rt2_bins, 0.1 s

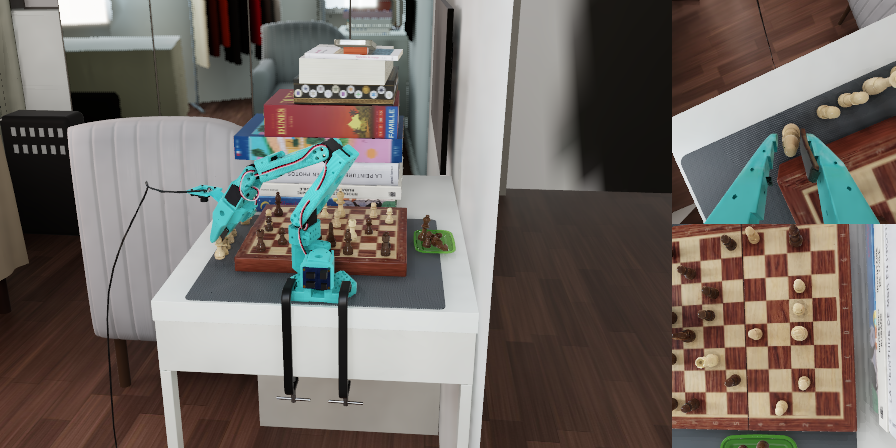R 79 186 52, 21 53 -82, 92 -38 -1, 11. Camera -1045 -149 492, 93 11 -34, 12 -99 -1

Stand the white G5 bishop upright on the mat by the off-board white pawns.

0 128 128 128 127 128 128 255
